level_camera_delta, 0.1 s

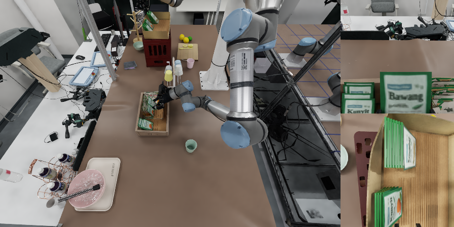R -222 562 1534, 34 94 -1, 94 -34 -3, 24. L -132 851 681, -79 62 1, 2 0 100, 65. Camera 1013, -1 82 57, 100 1 0

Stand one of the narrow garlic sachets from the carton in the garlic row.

R500500500 L501496499500500500483
